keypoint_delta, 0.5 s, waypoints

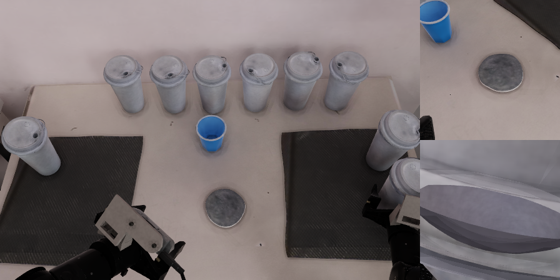R 371 782 322, 26 40 88, 96 2 -29, 93. L -108 645 211, 52 64 57, 74 -1 -67, 93. Camera 848, -3 86 52, 100 3 0

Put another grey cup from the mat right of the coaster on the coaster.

R500498500498497502506499498 L500500500503500497497500504
